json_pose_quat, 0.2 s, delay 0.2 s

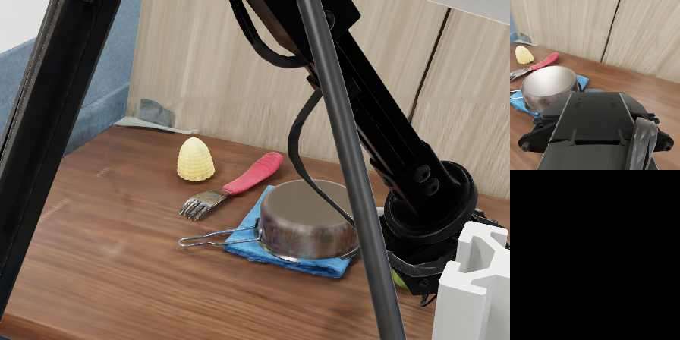R 365 -121 57, 85 40 -35, 43 -90 1, 44. Camera -159 -219 377, 81 36 -47, 41 -91 0
{"arm": {"position": [0.365, -0.121, 0.057], "rotation": [0.121, -0.802, -0.183, -0.556], "gripper": 0.044}}

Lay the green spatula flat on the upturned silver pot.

{"arm": {"position": [0.360, -0.116, 0.048], "rotation": [0.136, -0.805, -0.181, -0.549]}}
